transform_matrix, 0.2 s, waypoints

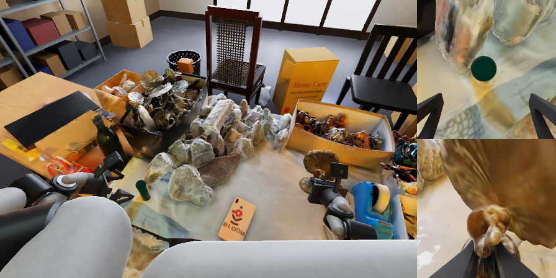R 455 -297 86, 90 -1 -44, -8 -99 -14, 14. L 417 333 120, 37 -55 -75, -82 -57 1, 89. Base. Camera 65 61 695, 70 1 -72, 0 -100 -1
right matrix: 0.430 -0.080 0.899 0.455 -0.162 -0.987 -0.010 -0.297 0.888 -0.141 -0.437 0.086; gripper: 0.014
left matrix: 0.429 -0.823 0.372 0.417 -0.615 -0.567 -0.548 0.333 0.662 0.007 -0.750 0.120; gripper: 0.089
base: 0.000 0.000 0.000

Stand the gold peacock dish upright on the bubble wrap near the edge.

right matrix: 0.447 0.015 0.894 0.431 -0.117 -0.990 0.076 -0.293 0.887 -0.139 -0.441 0.086; gripper: 0.000
left matrix: 0.429 -0.824 0.371 0.417 -0.615 -0.567 -0.548 0.333 0.662 0.007 -0.750 0.120; gripper: 0.090
